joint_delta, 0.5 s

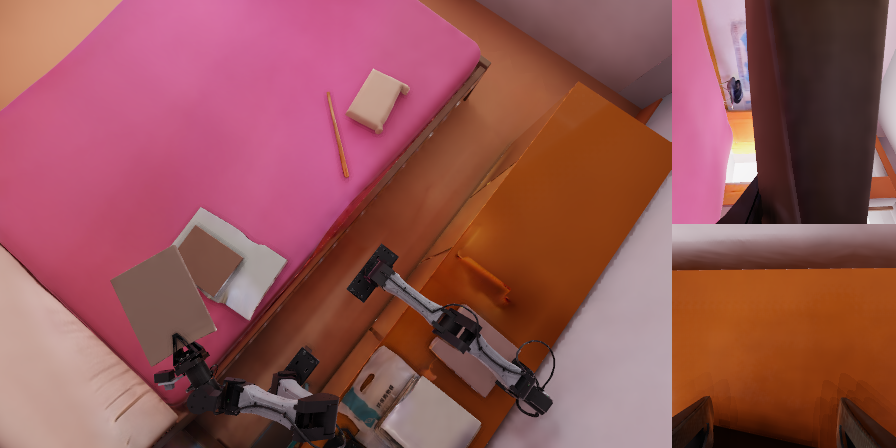R joints 179 159 146 -58 -13 2, -595 -254 353, -31 -22 -92, -1 97 -23, 63. L joints 31 57 29 32 49 -94, 326 274 653, 94 -32 4, -4 2 100, 21. Camera 56 -87 1728, 12 -15 -98, -79 -62 0

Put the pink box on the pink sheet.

R482492491325521478501 L500500500500500500479
